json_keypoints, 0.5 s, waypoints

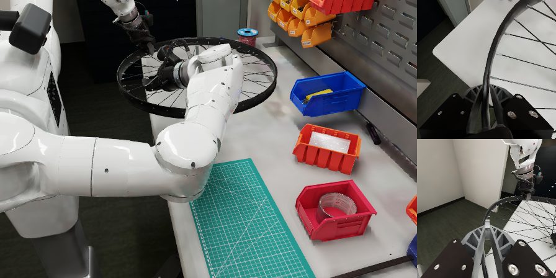R 272 278 161, -54 74 -41, 80 60 3, 8. L 307 696 70, 34 24 -91, 58 -81 0, 10. Camera 215 -670 653, 19 78 -60, 97 -24 0
{"right": {"points": [336.5, 189.4, 209.9, 261.1, 270.0, 160.7, 283.4, 286.6, 161.7]}, "left": {"points": [266.5, 667.0, 178.7, 315.8, 683.7, 69.5, 298.5, 708.0, 69.5]}}

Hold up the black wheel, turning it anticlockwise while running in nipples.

{"right": {"points": [336.4, 190.3, 210.1, 264.0, 273.0, 160.9, 280.0, 285.0, 161.6]}, "left": {"points": [253.9, 653.0, 178.2, 298.9, 676.9, 69.1, 286.2, 692.4, 69.1]}}
